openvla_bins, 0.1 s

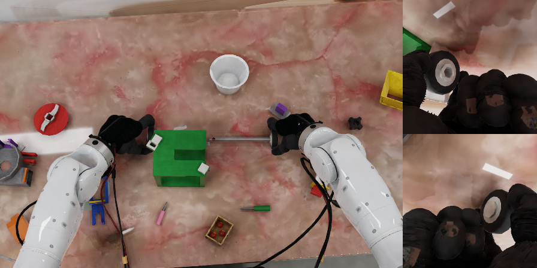R 198 19 1266, -49 46 74, -1 85 -53, 49, tips 0 -116 203, 0 -180 202, 8 -122 129, 21 -120 123, 32 -118 111. L -141 9 1269, 72 25 65, 1 -94 35, 50, tips -18 113 192, -16 177 195, -1 122 125, 9 123 120, 18 125 100. Camera 1214, 0 -35 -94

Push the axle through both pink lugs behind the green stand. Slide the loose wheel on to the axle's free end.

128 128 128 128 128 128 99 128 128 128 128 128 128 128 128 128 128 128 128 128 128 128 128 128 128 128 128 128 100 128 128 128 128 128 128 128 128 128 128 128 128 128 128 128
